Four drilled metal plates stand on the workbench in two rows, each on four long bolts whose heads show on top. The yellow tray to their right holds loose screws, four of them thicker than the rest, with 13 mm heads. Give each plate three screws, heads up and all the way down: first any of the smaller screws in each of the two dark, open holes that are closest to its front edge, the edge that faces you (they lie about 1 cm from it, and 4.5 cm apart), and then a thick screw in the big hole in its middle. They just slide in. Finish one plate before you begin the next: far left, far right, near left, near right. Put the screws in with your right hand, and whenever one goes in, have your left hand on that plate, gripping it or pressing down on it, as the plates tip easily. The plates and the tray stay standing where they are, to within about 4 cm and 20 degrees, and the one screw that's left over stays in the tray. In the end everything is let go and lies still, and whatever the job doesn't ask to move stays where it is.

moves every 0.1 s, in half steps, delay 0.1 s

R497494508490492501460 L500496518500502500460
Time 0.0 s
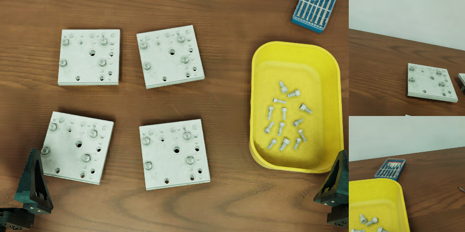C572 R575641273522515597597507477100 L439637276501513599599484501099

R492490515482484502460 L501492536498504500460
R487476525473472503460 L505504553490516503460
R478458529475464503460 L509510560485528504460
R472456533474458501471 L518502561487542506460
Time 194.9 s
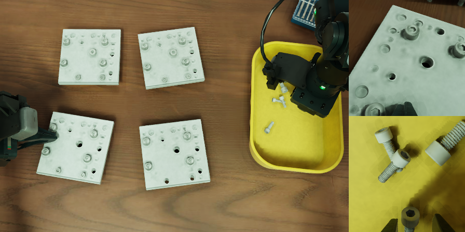C572 R567678308507600494552501586023 L449672290579560509516493401000

R494514497495500505500 L496524487493504509500
R494514497495500505500 L496524487493504509500
R494510499 L496524487493504509500
R494506501498500504500 L496524487493504509500
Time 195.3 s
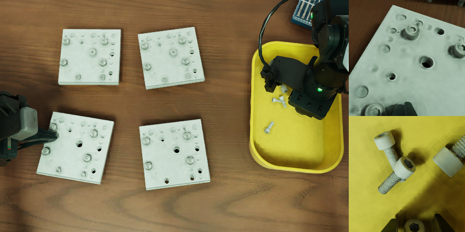C572 R567681307506599491552504586023 L449672290579560509516493401000

R494504501 L496524487493504509500
R494502501 L496524487493504509500
R496502503 L496524487493504509500
R496502501 L496524487493504509500
R496502501 L496524487493504509500
R494502501 L496524487493504509500
R494502501 L496524487493504509500
R496502501 L496524487493504509500
R496502501499500504494 L496524487493504509500
R496502501499500504494 L496524487493504509500
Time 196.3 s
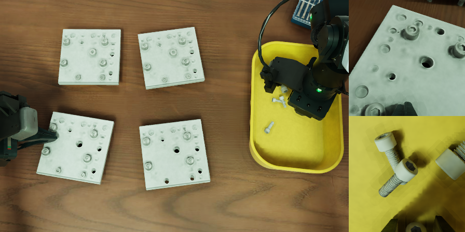C572 R567681307506599491552505586019 L449672290579560509516493401000

R494502501499500504489 L496524487493504509500
R494502501499500504490 L496524487493504509500
R494500501500500502492 L496524487493504509500
R494500501500500502493 L496524487493504509500
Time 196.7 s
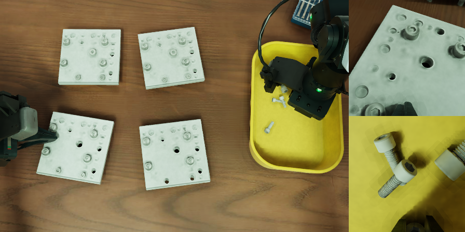C572 R567681307506599491552505586012 L449672290579560509516493401000

R496500501500500502495 L496524487493504509500
R498500502500500502495 L496524487493504509500
R497478510508500503504 L496524487493504509500
R496456518514500502500 L496524487493504509500
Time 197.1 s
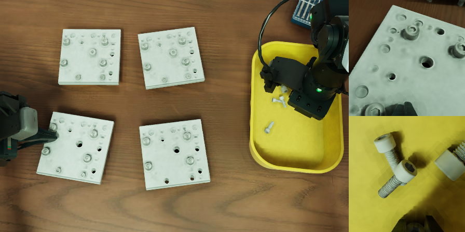C572 R567681307506599491552505586012 L449672290579560509516493401000

R497430522522500501500 L496524487493504509500
R498406528528500502500 L496524487493504509500
R497380526531506506500 L496524487493504509500
R493370519530510514500 L496524487493504509500
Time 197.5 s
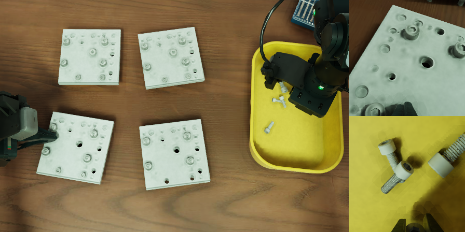C572 R565673309502600498552501585012 L449672290579560509516493401000

R463370509532514520500 L496524487493504509500
R439372504533518526500 L496524487493504509500
R420398494529520526500 L496524487493504509500
R410430480523518523500 L496524487493504509500
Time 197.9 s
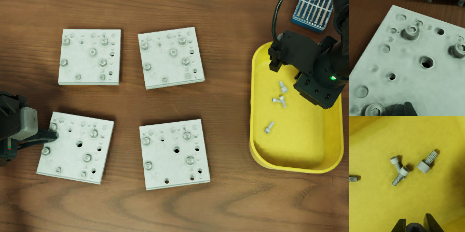C572 R558659310491599511558496581012 L449672290579560509516493401000

R409458474517516522500 L496524487493504509500
R438468480512514516500 L496524487493504509500
R481464490517520496500 L496524487493504509500
R514462500523524479500 L496524487493504509500
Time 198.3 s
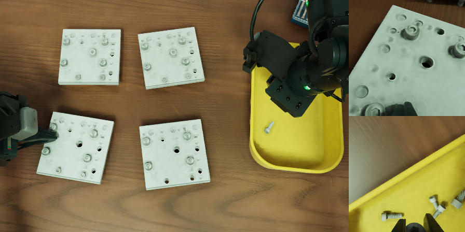C572 R545657307483597517563497577012 L449672290579560509516493401000

R538462503527528463500 L496524487493504509500
R552462507530530455500 L496524487493504509500
R560464508531532449500 L496524487493504509500
R566462506531534447500 L496524487493504509500
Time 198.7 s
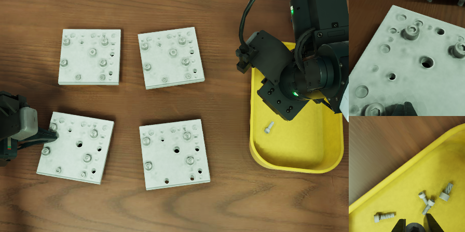C572 R547656307499596527568481570012 L449672290579560509516493401000

R542458505536534458500 L496524487493504509500
R519454507543534467500 L496524487493504509500
R485448504548532484500 L496524487493504509500
R464446501553532495500 L496524487493504509500
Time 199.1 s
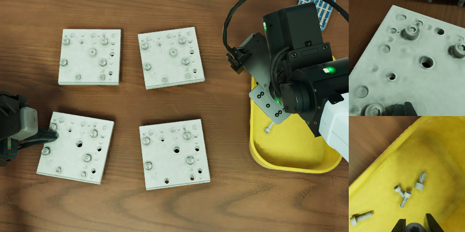C572 R545655309516588544572459556012 L449672290579560509516493401000

R450448498552530507500 L496524487493504509500
R446450493549528512500 L496524487493504509500
R467456494539526511500 L496524487493504509500
R465456491536522515500 L496524487493504509500
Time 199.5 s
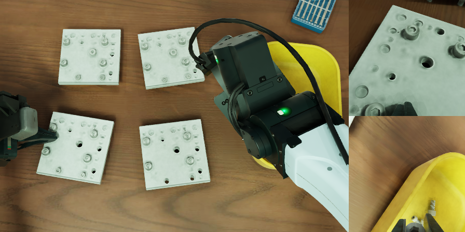C572 R532654308513580558579456543012 L449672290579560509516493401000

R454456494536520519500 L496524487493504509500
R449456491536516519500 L496524487493504509500
R445458489533514522500 L496524487493504509500
R445462487531514522500 L496524487493504509500
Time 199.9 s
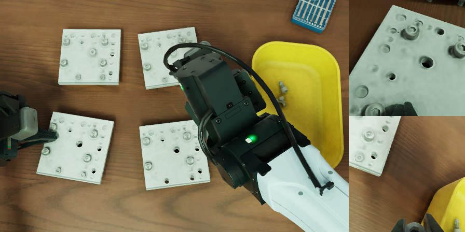C572 R520653307506574567584460537012 L449672290579560509516493401000

R442464484531512524500 L496524487493504509500
R469466490524514515500 L496524487493504509500
R471476488518512514500 L496524487493504509500
R461480489520510517500 L496524487493504509500
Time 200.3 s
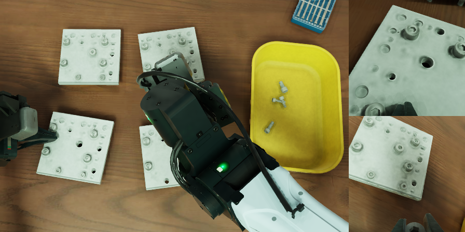C572 R509651305497568574588467534012 L449672290579560509516493401000

R445484485522508521500 L496524487493504509500
R462490485514508514500 L496524487493504509500
R466494486513508512500 L496524487493504509500
R457490486514506516500 L496524487493504509500
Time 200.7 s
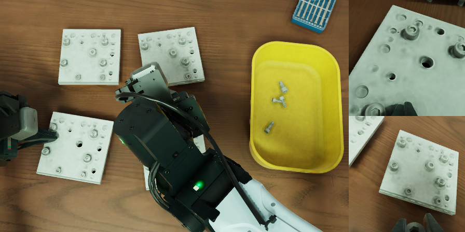C572 R496651302487562577590475535012 L449672290579560509516493401000

R442492480514504518500 L496524487493504509500
R462492483510506513500 L496524487493504509500
R462494485510506513500 L496524487493504509500
R453488488514504518500 L496524487493504509500
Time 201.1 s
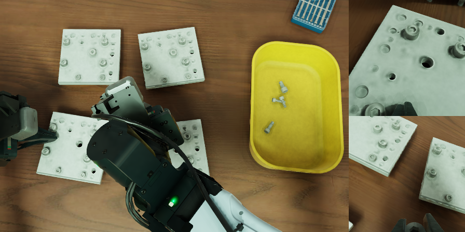C572 R485654298479559578591482538012 L449672290579560509516493401000

R440494482514502520500 L496524487493504509500
R459492487510504513500 L496524487493504509500
R461496489510504513500 L496524487493504509500
R453492490512502518500 L496524487493504509500
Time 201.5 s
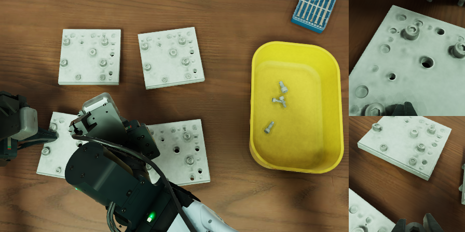C572 R476658294471557577590488542012 L449672290579560509516493401000

R443496485512500518500 L496524487493504509500
R457494488510502513500 L496524487493504509500
R468494496510504513500 L496524487493504509500
R475492503510504515500 L496524487493504509500
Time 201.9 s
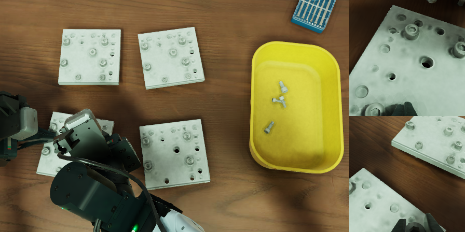C572 R466664290463553577588494547012 L449672290579560509516493401000

R480494501510504513500 L496524487493504509500
R484498498509504511500 L496524487493504509500
R490498497507504509500 L496524487493504509500
R494498497505504507500 L496524487493504509500
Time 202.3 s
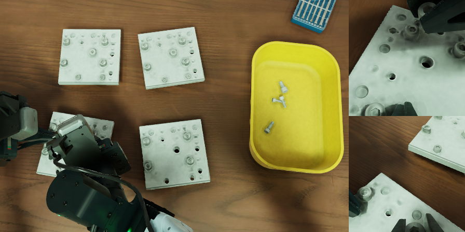C572 R462666290459549577588497548012 L449672290579560509516493401000

R500494500505504505500 L496524487493504509500
R500496498505504505500 L496524487493504509500
R502498498503502504500 L496524487493504509500
R502502496 L496524487493504509500
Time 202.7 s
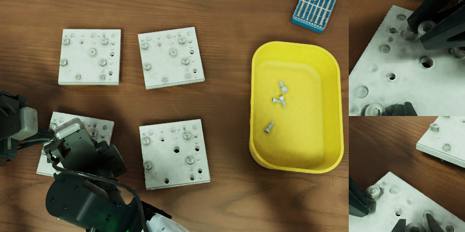C572 R460668289457548577587499549012 L449672290579560509516493401000

R506500499 L496524487493504509500
R508494501 L496524487493504509500
R508488501504504502500 L496524487493504509500
R508486501504504502500 L496524487493504509500
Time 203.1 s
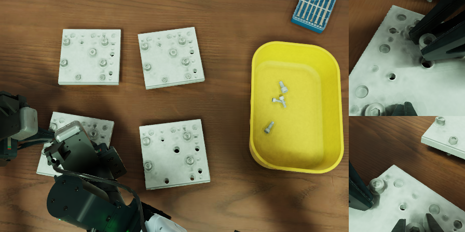C572 R460669289457549576586499550012 L449672290579560509516493401000

R510486501504506502500 L496524487493504509500
R510484503506506503500 L496524487493504509500
R508484503506506503500 L496524487493504509500
R507484505504506501500 L496524487493504509500
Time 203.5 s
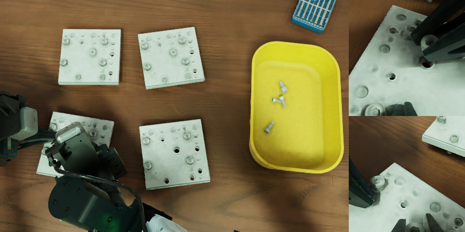C572 R461670289457548576587499550012 L449672290579560509516493401000

R505484505504504501500 L496524487493504509500
R503484504 L496524487493504509500
R502486502 L496524487493504509500
R500486502 L496524487493504509500
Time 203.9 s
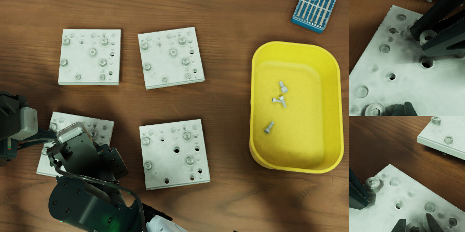C572 R461669289458548577588498548012 L449672290579560509516493401000

R500488500 L496524487493504509500
R500490500 L496524487493504509500
L496524487493504509500
L496524487493504509500
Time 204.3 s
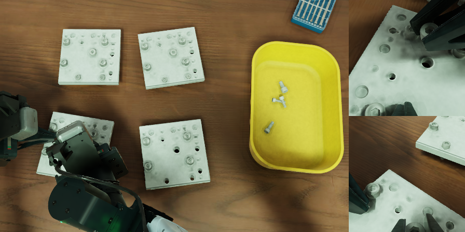C572 R461668289458547578588499548012 L449672290579560509516493401000

L496524487493504509500
L496524487493504509500
R492502497498496502500 L496524487493504509500
R485502492498492504500 L496524487493504509500
R487508494498494504500 L496524487493504509500
R488514496498494502500 L496524487493504509500
